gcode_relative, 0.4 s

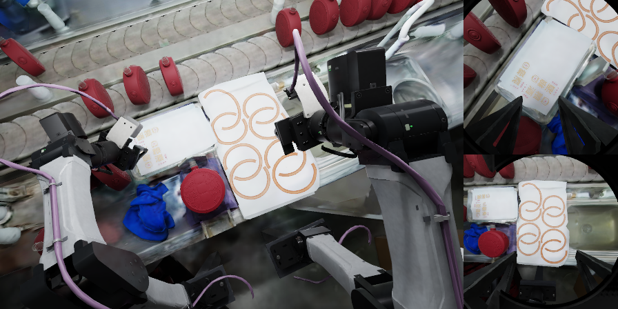R 282 -217 325, 47 2 -88, 3 -100 -1, 90. L 454 175 166, 32 -42 -85, -82 -58 -2, 54. Camera 151 -3 764, 27 -11 -96, -39 -92 0

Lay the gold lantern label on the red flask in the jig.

T2 G91 G1 X26.3 Y-4.9 Z-30.1 A-0.4 B-0.5 C-8.4 S48.7
